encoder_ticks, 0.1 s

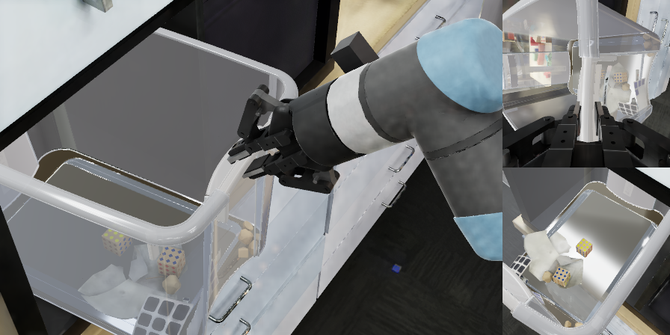R joints -197 -89 115 -159 -74 73, 628 13 281, 70 6 -71, -71 -7 -70, 15. Camera 326 479 855, 37 -58 -73, -84 -54 0
-199,1039,3358,241,1203,2883,15

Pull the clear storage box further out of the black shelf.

-202,1031,3367,241,1206,2882,0
